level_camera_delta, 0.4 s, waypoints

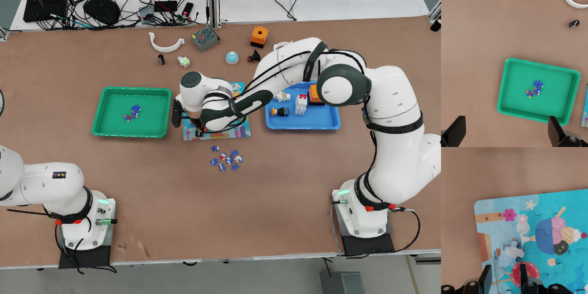R -98 1046 549, 1 100 0, 3 0 100, 35. L -513 570 743, -4 100 0, 99 4 14, 90. Camera 1076, -1 91 41, 100 1 0

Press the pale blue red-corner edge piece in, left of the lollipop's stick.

R488503505500522501501
